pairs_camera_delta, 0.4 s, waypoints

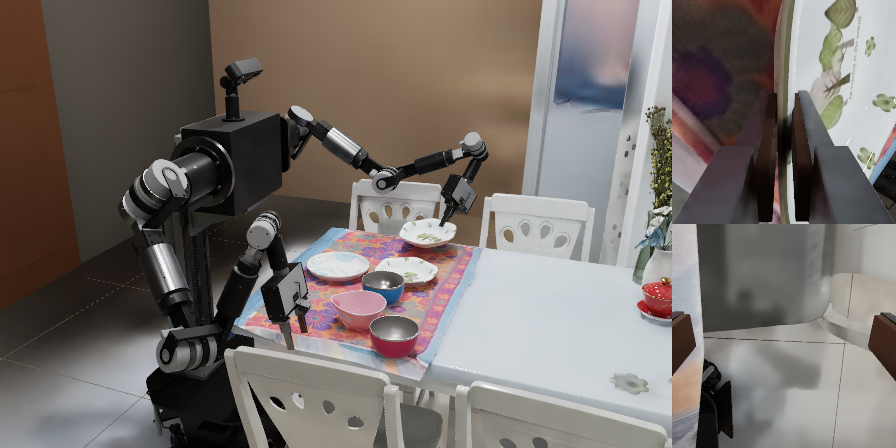R -94 271 1504, 21 94 28, -34 33 -88, 74. L 375 1 2175, -49 86 -17, -55 -45 -70, 5. Camera 836, 0 -94 -34

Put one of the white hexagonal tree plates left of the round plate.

L: position x=-76 y=+15 z=-35 rotation rx=+0.0 ry=+25.1 rz=+5.9 grip=-5
